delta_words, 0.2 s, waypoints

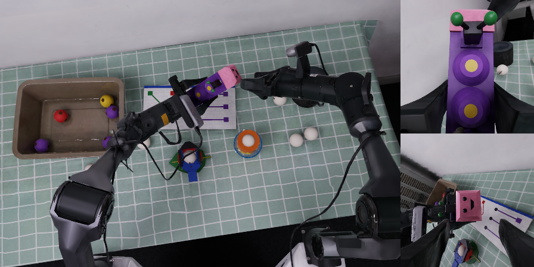R 124 761 309, -81 50 30, 58 64 50, 59. L 18 839 314, 82 19 53, 48 26 -84, 49. Camera 1002, 0 97 23, 100 0 0

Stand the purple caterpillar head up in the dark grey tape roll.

R down 1 near 1 tipaway 0 open 1 L right 6 down 13 cw 2 close 11
